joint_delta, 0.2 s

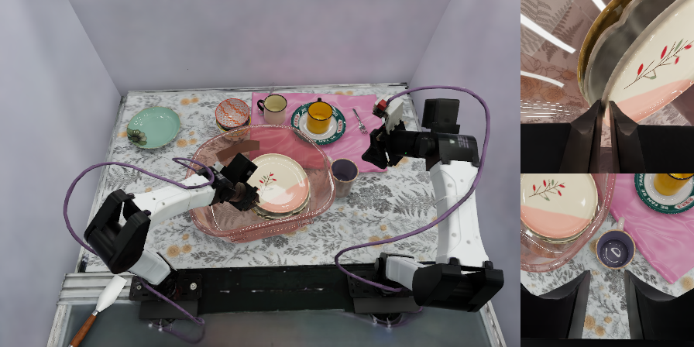R joints -8 66 75 -60 -41 -37, 270 -247 282, 57 58 -59, 71 -71 -1, 33. L joints -44 86 53 -32 -6 -92, 234 54 80, 38 -21 -90, 68 -60 42, 6. Camera -208 18 982, 51 1 -86, -1 -100 -2

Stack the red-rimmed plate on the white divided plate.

R500500500500500500501 L499500496476502505494
